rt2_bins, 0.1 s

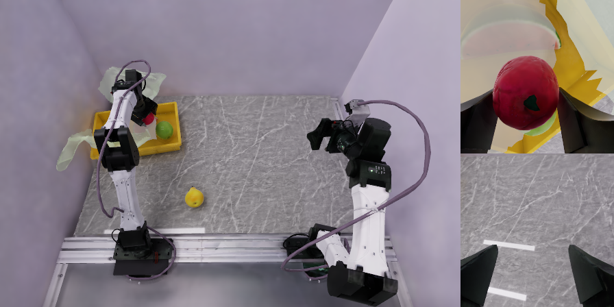R 287 -296 314, 90 23 -37, 18 -97 -17, 84. L 530 356 98, 36 19 -92, 81 -54 21, 64. Camera -177 8 952, 52 -1 -85, -1 -100 1

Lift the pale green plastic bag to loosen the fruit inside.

0 128 128 128 128 128 128 4 128 128 128 128 128 128 20
